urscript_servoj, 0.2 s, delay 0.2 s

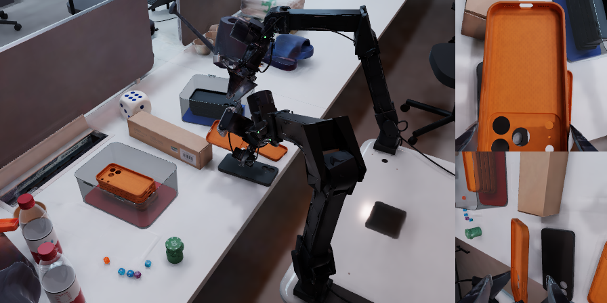R joints 22 113 111 -60 -31 31, 409 -39 199, 14 63 -76, 4 -77 -64, 46. L joints -40 82 54 -15 -4 -48, 315 49 130, 56 -42 -71, 1 -86 51, 74. Camera -120 866 853, 40 -66 -63, -85 -52 0
servoj([0.3846, 1.9787, 1.9303, -1.0395, -0.5391, 0.5346]) # right
rq_move(123) # right
servoj([-0.7055, 1.4384, 0.9455, -0.2697, -0.0714, -0.8407]) # left
rq_move(43) # left

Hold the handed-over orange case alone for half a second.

servoj([0.4006, 1.9572, 1.9045, -1.0167, -0.5752, 0.5836]) # right
rq_move(124) # right
servoj([-0.6271, 1.4095, 0.9037, -0.1404, 0.0689, -0.9054]) # left
rq_move(77) # left
